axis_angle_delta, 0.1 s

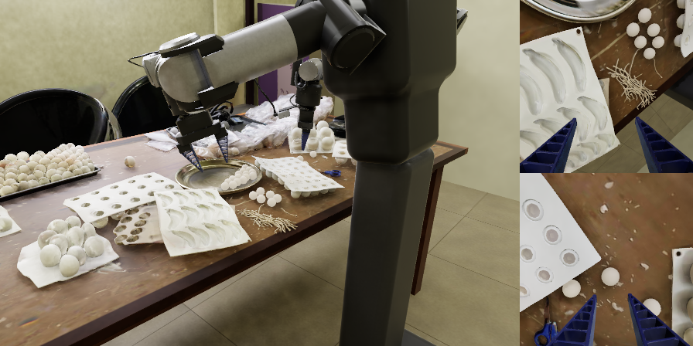R 399 -237 64, 11 9 -99, 64 -77 0, 37. L 313 262 157, -22 -26 -94, -60 -72 34, 69. Camera -464 896 543, 64 -67 -38, -72 -69 0

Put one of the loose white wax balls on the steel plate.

right position: 0.1 0.2 -2.1; rotation: -0.58 0.80 0.16 0.2; gripper: 3.6
left position: 0.0 0.0 0.0; rotation: 0.14 -0.49 0.86 0.1; gripper: 7.0
